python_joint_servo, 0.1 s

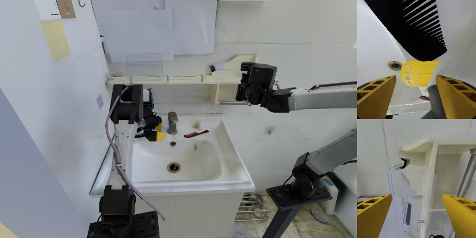R joints 36 67 45 20 53 90, 352 -214 330, 96 -28 -2, -3 -2 -100, 94. L joints -12 139 112 -61 17 -81, 453 166 9, -2 -28 -96, 94 -34 8, 74. Camera -280 197 577, 82 -17 -54, -20 -98 0
right.servo_j([0.635, 1.167, 0.781, 0.356, 0.927, 1.563])
right.gripper.move(0.094)
left.servo_j([-0.210, 2.432, 1.956, -1.066, 0.290, -1.422])
left.gripper.move(0.074)

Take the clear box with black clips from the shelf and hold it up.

right.servo_j([0.511, 1.158, 0.792, 0.363, 0.718, 1.559])
left.servo_j([-0.210, 2.438, 1.945, -1.055, 0.286, -1.423])
left.gripper.move(0.073)
